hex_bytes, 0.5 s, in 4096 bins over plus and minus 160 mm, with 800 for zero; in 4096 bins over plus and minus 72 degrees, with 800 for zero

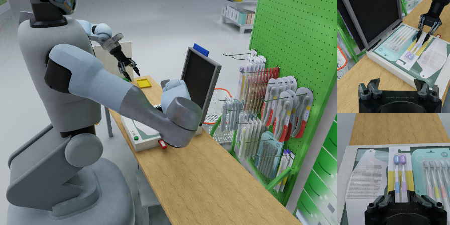R -39 711 1049, -23 82 53, 92 0 40, 26. L -186 589 1267, 57 74 -35, -52 0 -85, 76. Camera 1229, 0 54 84, 100 0 0

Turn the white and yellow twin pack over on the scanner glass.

7AE8028707FE7FE7FCFFF80080080080080080043E
